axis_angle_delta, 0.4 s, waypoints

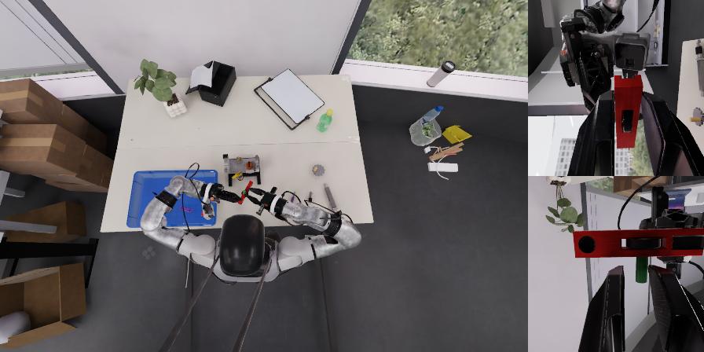R 195 2 302, 41 87 -29, -91 43 0, 17. L 177 36 280, -19 -98 2, 0 -2 -100, 18. Camera 19 -43 1053, 30 0 -95, 3 -100 1

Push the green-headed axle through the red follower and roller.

right position: -0.5 -0.7 0.4; rotation: 0.27 0.03 0.96 0.7; gripper: 1.7
left position: 1.1 0.1 -0.7; rotation: 0.95 -0.17 0.26 7.4; gripper: 0.3
